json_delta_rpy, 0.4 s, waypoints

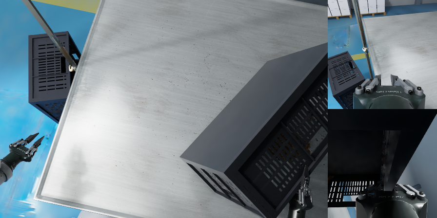R 382 -599 376, 97 4 24, -22 -32 92, 18. L 337 320 175, 78 -21 -59, -28 -96 -2, 24. Camera 200 -196 1350, 28 6 -96, 20 -98 0

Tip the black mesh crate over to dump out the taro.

{"right": {"position": {"x": -37.2, "y": -62.8, "z": -36.8}, "rotation": {"roll": 10.1, "pitch": -2.5, "yaw": -3.4}, "grip": 0.00}, "left": {"position": {"x": 0.2, "y": 0.1, "z": 0.3}, "rotation": {"roll": 0.0, "pitch": 0.0, "yaw": 0.1}, "grip": 0.25}}
